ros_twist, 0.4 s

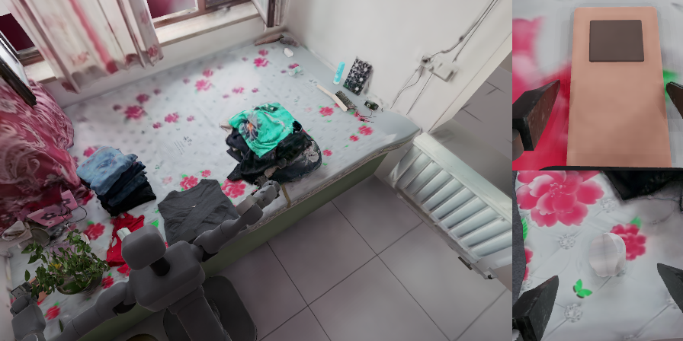R 245 -678 143, 50 0 -86, 0 -100 0, 88. L 460 714 9, 63 17 -76, 26 -97 0, 88. Camera -528 -175 1701, 49 -31 -82, -54 -84 0

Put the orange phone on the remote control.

right_twist: {linear: {x: 0.000, y: 0.000, z: 0.000}, angular: {x: 0.00, y: 0.00, z: 0.00}}
right_gripper: {position: 0.088}
left_twist: {linear: {x: 0.000, y: 0.000, z: -0.011}, angular: {x: 0.00, y: 0.00, z: 0.00}}
left_gripper: {position: 0.088}
